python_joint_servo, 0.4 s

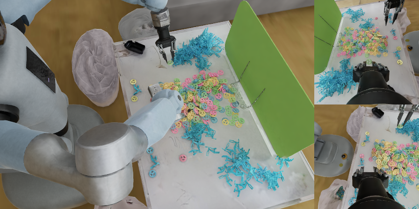R joints -122 -61 67 99 63 -17 -36, 432 -71 76, -6 29 -96, 98 18 0, 45. L joints -28 -39 67 -79 -30 19 59, 565 198 96, 13 -40 -91, -99 -4 -13, 27. Camera 344 -481 1005, 11 45 -89, 97 -23 0
right.servo_j([-2.124, -1.073, 1.175, 1.724, 1.101, -0.289, -0.628])
right.gripper.move(0.045)
left.servo_j([-0.487, -0.683, 1.167, -1.381, -0.516, 0.338, 1.023])
left.gripper.move(0.027)

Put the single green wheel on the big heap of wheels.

right.servo_j([-2.105, -1.012, 1.126, 1.683, 1.056, -0.237, -0.668])
right.gripper.move(0.046)
left.servo_j([-0.444, -0.727, 1.117, -1.401, -0.529, 0.370, 0.965])
left.gripper.move(0.017)
